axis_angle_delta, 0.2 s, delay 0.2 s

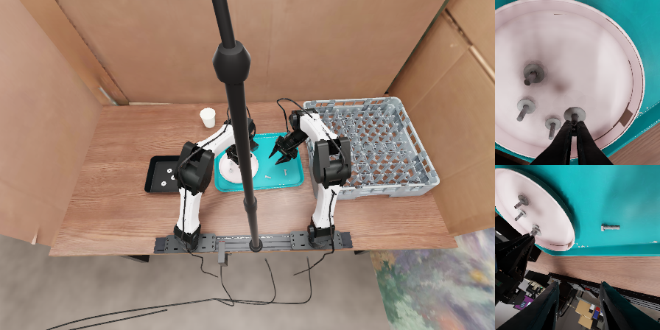R 319 -98 125, -24 59 -77, -51 -75 -42, 33. L 333 47 68, -3 -4 -100, -70 -71 5, 3. Camera -187 10 989, 49 0 -87, -2 -100 -2

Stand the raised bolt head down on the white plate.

right position: -0.6 -0.3 -0.6; rotation: -0.14 -0.57 0.81 10.7; gripper: 3.4
left position: 1.1 0.7 -1.7; rotation: 0.52 -0.48 0.70 3.5; gripper: 0.0
